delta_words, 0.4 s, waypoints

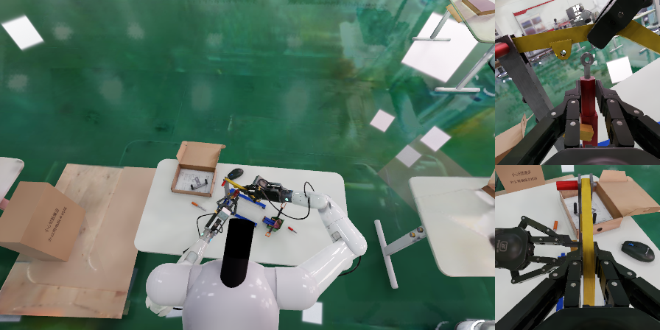R -6 1232 612, -78 51 38, 44 1 90, 12. L -41 1287 616, 52 -5 85, 81 35 -48, 19. Camera 1495, 1 85 52, 100 -1 0

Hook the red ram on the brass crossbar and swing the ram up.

R right 0 tipaway 0 close 12 L left 10 up 4 away 5 tipnear 5 ccw 3 tipright 7 close 2
